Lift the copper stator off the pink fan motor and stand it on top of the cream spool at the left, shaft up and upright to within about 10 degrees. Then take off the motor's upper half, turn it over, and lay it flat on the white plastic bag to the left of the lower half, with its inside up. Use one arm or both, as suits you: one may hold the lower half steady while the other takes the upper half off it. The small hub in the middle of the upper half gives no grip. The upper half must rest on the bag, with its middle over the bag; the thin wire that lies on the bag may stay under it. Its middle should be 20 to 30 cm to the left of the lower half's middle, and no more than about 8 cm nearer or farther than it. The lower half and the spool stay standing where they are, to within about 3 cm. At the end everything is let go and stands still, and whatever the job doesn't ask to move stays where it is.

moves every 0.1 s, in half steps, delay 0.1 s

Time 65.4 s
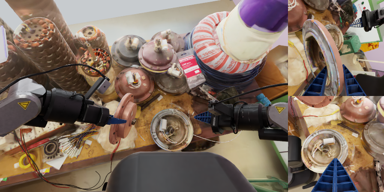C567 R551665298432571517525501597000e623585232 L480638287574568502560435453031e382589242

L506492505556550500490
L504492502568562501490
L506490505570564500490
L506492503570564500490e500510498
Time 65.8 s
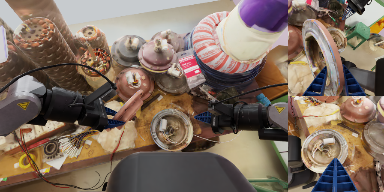C567 R551665298432571517525501597000e623585232 L480638288573569502533467412031e382592243

L506494503570564500490e498508496
L504494504572562500490
L504492502572562500490
L504492500570564500490
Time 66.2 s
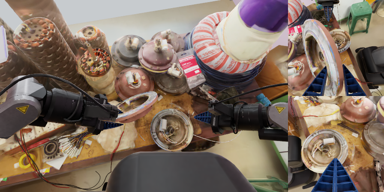C567 R551665298432571517525501597000e623585232 L480638288573569503485520403031e383596242

L506492503570564500490
L506492503570564500490
L506492503568562499490
L506492503564558499490
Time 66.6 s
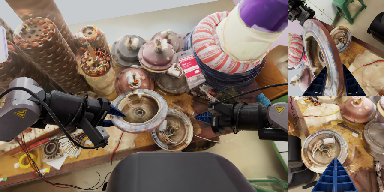C567 R551665298432571517525501597000e623585232 L480638288572569503444561445031e383601241

L504492502552546500490
L504492502538534498490
L506492503520518498490
L506494503504502496490
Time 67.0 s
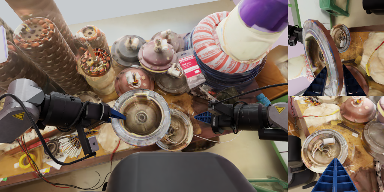C567 R551665298432571517525501597000e623585232 L480638288572569503432572488031e384605240

L504492502
L506492503
L506492503
L506492503
